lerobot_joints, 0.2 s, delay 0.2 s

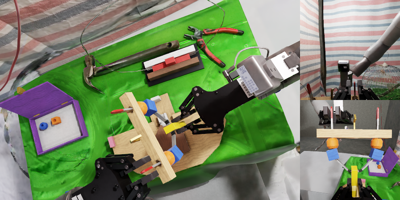R joints 36 45 -77 -64 54 -39 67, 315 -67 257, -17 98 -14, 99 17 0, 11. L joints 0 41 52 -95 -41 -44 -40, 262 -17 386, 18 -92 36, -98 -19 -1, 14. Camera 278 -105 713, 21 16 -96, -29 -93 -22
{"right_j1.pos": 36.0, "right_j2.pos": 44.6, "right_j3.pos": -77.3, "right_j4.pos": -64.5, "right_j5.pos": 53.5, "right_j6.pos": -39.0, "right_j7.pos": 67.3, "right_grip.pos": 16, "left_j1.pos": -0.3, "left_j2.pos": 41.2, "left_j3.pos": 52.0, "left_j4.pos": -94.5, "left_j5.pos": -40.8, "left_j6.pos": -44.3, "left_j7.pos": -40.3, "left_grip.pos": 19}

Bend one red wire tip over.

{"right_j1.pos": 36.0, "right_j2.pos": 44.6, "right_j3.pos": -77.3, "right_j4.pos": -64.5, "right_j5.pos": 53.5, "right_j6.pos": -39.0, "right_j7.pos": 67.3, "right_grip.pos": 0, "left_j1.pos": -0.3, "left_j2.pos": 41.2, "left_j3.pos": 52.1, "left_j4.pos": -94.6, "left_j5.pos": -40.8, "left_j6.pos": -44.3, "left_j7.pos": -40.2, "left_grip.pos": 0}
